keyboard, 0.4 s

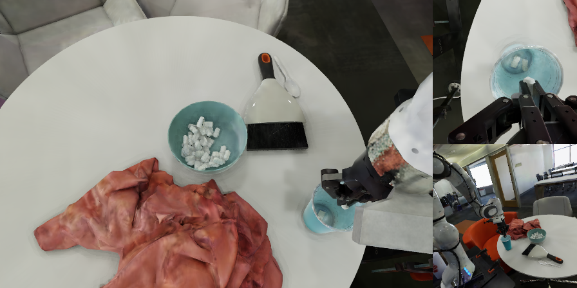R 214 465 130, 1 100 -1, -99 1 13, 9. Camera 606, 0 89 45, 100 0 0

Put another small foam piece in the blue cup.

> f23 x7
